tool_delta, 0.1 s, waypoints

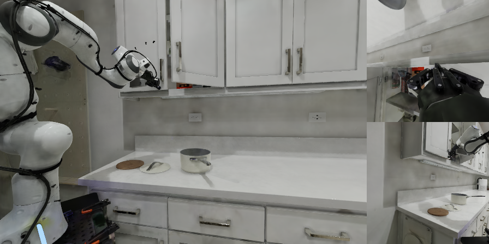R -165 -181 1051, 51 45 73, -81 -3 59, 0. Camera 356, 0 5 100, 100 2 0

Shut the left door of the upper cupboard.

R471504509502498497500
